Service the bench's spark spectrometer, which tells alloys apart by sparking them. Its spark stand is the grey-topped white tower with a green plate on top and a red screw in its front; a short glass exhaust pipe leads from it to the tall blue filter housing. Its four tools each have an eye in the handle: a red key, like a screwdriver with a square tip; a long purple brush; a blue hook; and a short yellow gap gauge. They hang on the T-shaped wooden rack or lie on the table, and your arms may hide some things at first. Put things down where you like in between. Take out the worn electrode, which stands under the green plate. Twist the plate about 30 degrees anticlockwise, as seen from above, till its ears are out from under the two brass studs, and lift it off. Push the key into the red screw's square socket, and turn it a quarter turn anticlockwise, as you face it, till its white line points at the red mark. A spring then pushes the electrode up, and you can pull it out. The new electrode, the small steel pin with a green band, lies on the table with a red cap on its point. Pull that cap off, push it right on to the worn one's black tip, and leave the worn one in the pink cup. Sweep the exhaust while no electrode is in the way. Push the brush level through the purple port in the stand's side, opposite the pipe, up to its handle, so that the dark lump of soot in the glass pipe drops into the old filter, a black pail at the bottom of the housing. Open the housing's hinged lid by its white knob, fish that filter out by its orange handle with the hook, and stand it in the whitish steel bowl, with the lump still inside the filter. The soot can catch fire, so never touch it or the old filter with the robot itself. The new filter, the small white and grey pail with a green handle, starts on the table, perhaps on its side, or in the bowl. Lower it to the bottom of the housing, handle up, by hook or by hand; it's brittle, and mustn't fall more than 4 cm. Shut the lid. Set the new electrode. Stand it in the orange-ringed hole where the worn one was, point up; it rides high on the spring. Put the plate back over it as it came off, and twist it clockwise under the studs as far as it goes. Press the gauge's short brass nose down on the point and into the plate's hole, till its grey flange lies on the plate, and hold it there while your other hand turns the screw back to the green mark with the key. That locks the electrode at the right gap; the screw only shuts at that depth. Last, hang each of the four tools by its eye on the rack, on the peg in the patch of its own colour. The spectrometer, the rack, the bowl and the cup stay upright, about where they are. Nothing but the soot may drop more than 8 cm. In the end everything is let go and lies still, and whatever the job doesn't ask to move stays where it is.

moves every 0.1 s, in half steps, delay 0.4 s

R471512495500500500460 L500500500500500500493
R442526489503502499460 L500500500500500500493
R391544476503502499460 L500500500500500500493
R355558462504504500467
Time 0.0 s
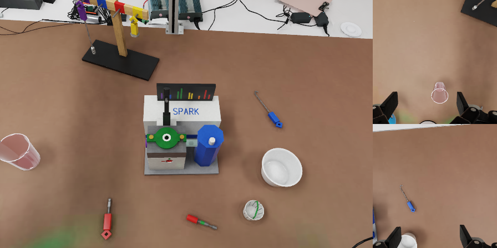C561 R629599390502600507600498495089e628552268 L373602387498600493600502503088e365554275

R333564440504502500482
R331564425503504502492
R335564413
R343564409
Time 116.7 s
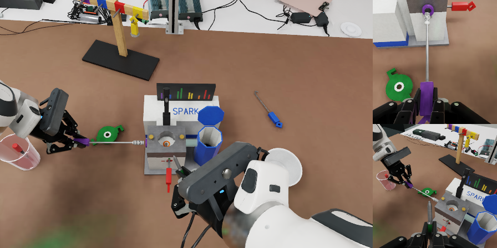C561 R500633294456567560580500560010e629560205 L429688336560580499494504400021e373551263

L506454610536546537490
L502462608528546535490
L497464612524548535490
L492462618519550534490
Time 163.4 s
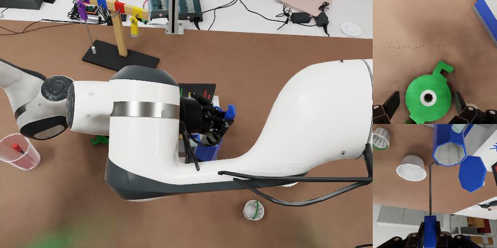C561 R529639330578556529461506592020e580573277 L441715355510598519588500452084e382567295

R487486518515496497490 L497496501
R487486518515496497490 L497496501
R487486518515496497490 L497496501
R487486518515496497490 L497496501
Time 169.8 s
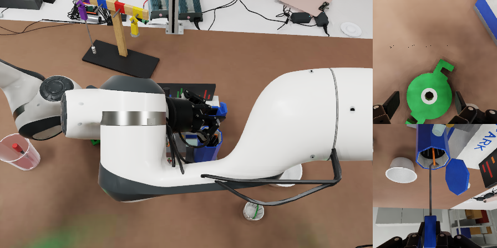C561 R525639335579551534462497592020e575578278 L440715354510598519588500452084e382567294

R503414499494492499490
R501444498493494500490
R500472496492494502490
R501488498494494503490
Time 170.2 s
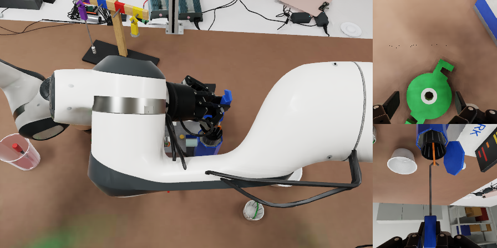C561 R525628335579551534462496592020e576576277 L440715354510598519588500452084e382567294

R503494499493494500490
R503496499493494500490
R503496499493494500490
R503496499493494500490
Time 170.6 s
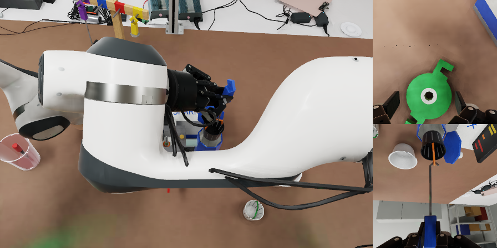C561 R525621334578552534462496592020e576575275 L440715354510598519588500452084e382567294

R503496499493494500490
R503496499493494500490
R503496499495494501490
R503496499
R504496500
R504496500
R506498501
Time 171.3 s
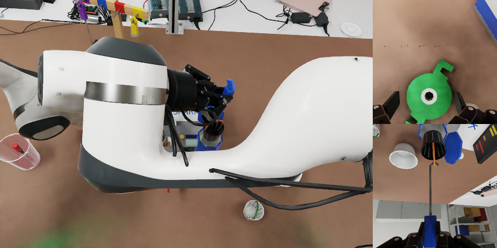C561 R525621334578552534461498592020e576575275 L440715355510598519588500452084e382567294

R506500501
R506500501
R504500500
R532494493498496503490 L500502500500498500460
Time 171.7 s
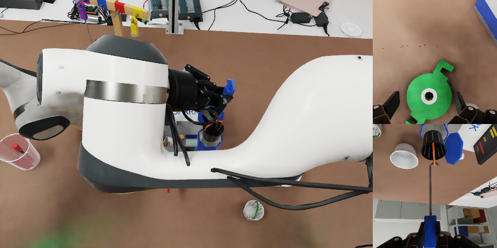C561 R525620334577553534460499592020e577575275 L440715355510598519588500452084e382567294

R559488486497494505490 L500502500500498500460
R586480479497494505490 L500502500500500500460
R606474474498494503490 L501502498500498500460
R604476473499494502490 L501502498500498500460
R608484470502494501490 L501502498501498498460
R609494471500492500490
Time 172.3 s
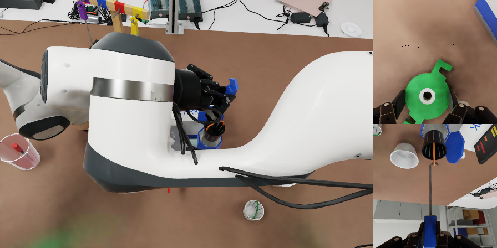C561 R527619334576554535459499591020e580572275 L440715355510598519588500452068e382567294

R602502472500494500490
R607508472 L495478493498498499490
R608514473499494502490 L492456486497498501490
R600516475499494502490 L488442484
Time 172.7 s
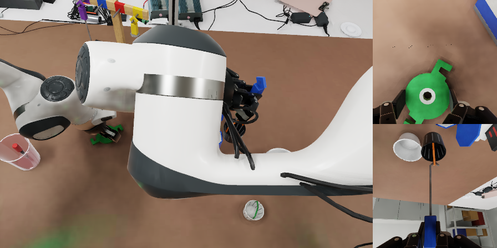C561 R540615331575555536457499590020e593561269 L440715355510598519588500452068e382567294

R600524475500494504490 L488414477
R598530474 L487396471
R598534474500496504490 L485386461
R593542475 L485384450
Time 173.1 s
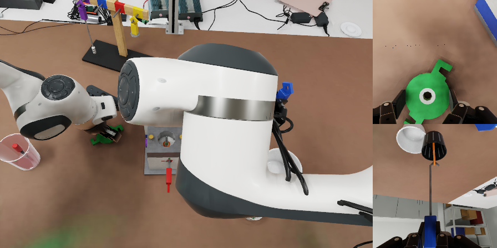C561 R554615328574554539454500589020e605553258 L441713354510598517588500453068e381565292

R587550477497496505490 L485388443
R583554477497496505490 L487392439505502503490
R562542481499498506490 L481422454507500504490
R555546481498498508490 L484426456507500504490
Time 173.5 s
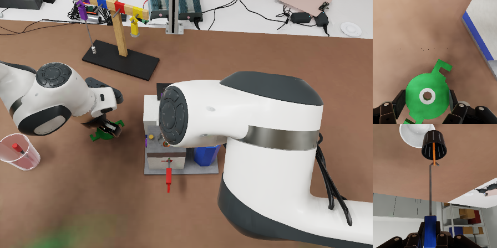C561 R564619326574553541451500587020e613550249 L443702353511598516588498453068e378560286

R551552481499498509490 L488426454504500505490
R551564481499498509490 L497420450
R541550482499500509490 L493434461505502503490
R538554483501500510490 L502430462507502504490
